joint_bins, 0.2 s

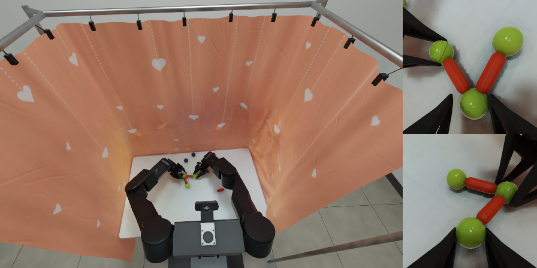R joints -65 -8 93 -17 31 62 -75, 471 55 25, -47 67 -58, 79 61 4, 33. L joints 58 -31 -75 64 -37 -55 48, 475 145 26, -15 -62 -77, -72 60 -35, 45. Camera -117 26 1252, 63 -2 -78, -3 -100 -1

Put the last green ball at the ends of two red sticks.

128 127 128 128 128 128 129 59 131 124 130 133 130 122 129 98
